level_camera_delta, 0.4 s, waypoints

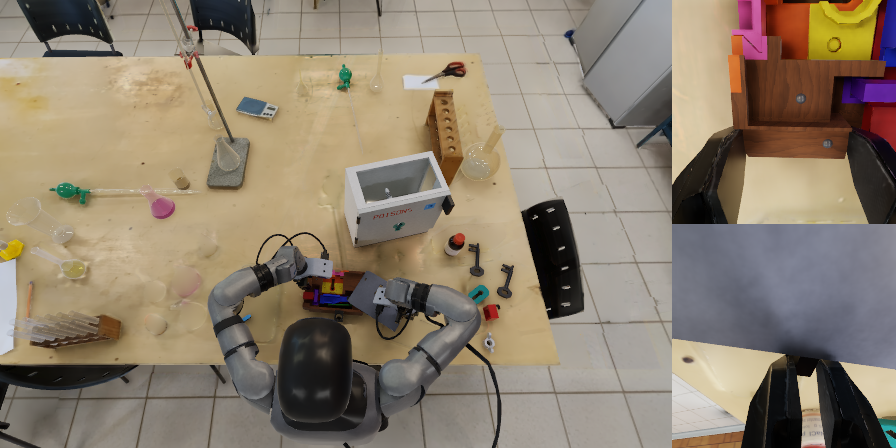R 198 988 208, 25 96 -11, 36 1 93, 12. L -89 990 315, 21 98 1, -8 3 -100, 53. Camera 1024, -1 90 44, 100 1 0

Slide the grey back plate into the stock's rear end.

R497500502502497503488 L519499487497509495487
